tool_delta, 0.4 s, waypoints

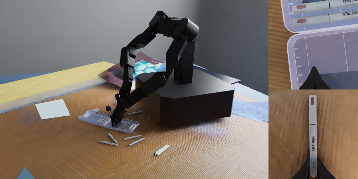R -120 866 1910, -30 85 -44, -83 0 56, 11. L -149 866 1635, -39 90 18, 53 6 85, 0. Camera 881, 0 34 94, 100 0 0

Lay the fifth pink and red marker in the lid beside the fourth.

R533524476497502497489 L494504502499497499500
